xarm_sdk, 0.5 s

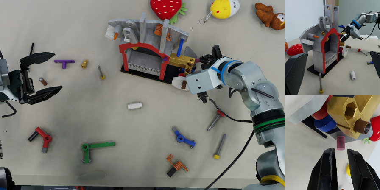R 399 -207 84, 61 28 -74, 62 41 67, 19. L 324 157 181, 33 -94 11, -94 -33 1, 82. Camera 80 -42 663, 36 0 -93, 0 -100 0
right.set_servo_cartesian([399.4, -207.1, 83.5, 138.0, 4.1, 119.4])
right.set_gripper_position(199)
left.set_servo_cartesian([323.8, 157.0, 180.8, 4.6, -83.4, 104.6])
left.set_gripper_position(850)

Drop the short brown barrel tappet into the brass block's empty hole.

right.set_servo_cartesian([391.4, -209.4, 94.9, 137.8, 4.0, 119.1])
right.set_gripper_position(191)
left.set_servo_cartesian([323.8, 156.9, 180.7, 5.2, -83.4, 103.8])
